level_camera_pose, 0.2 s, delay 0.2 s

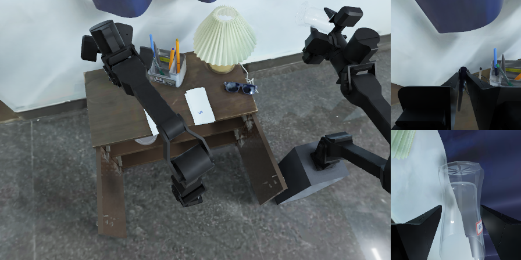R 368 607 620, -21 7 98, 24 -96 12, 56. L -226 648 553, -30 53 79, 92 39 9, 10. Camera 900, 1 91 41, 100 -1 0
R592652405479507598524404512056 L443662388470553579592539509010

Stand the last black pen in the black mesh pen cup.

R592652405480507598524404512016 L440663392472545585596516524007
